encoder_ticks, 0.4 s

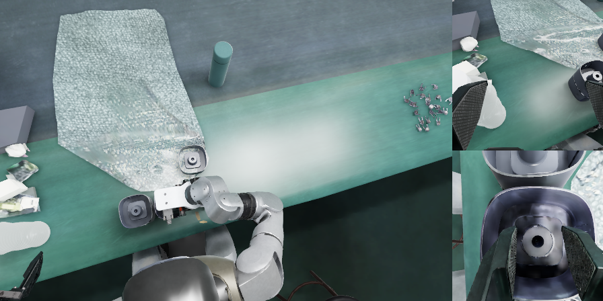R joints -39 -32 38 -45 -1 83 61, 188 0 80, 3 59 -80, 100 -7 -2, 35. L joints 35 63 100 -36 -58 85 -64, 160 279 258, 75 -32 -58, -36 -93 6, 82. Camera 144 -33 847, 18 -20 -96, -27 -95 14
1604,1683,2478,1541,2035,2992,2738,35,2448,2763,3184,1639,1389,3019,1316,82

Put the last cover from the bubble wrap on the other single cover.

1506,1661,2426,1502,2064,3093,2817,36,2448,2763,3184,1639,1389,3019,1316,82
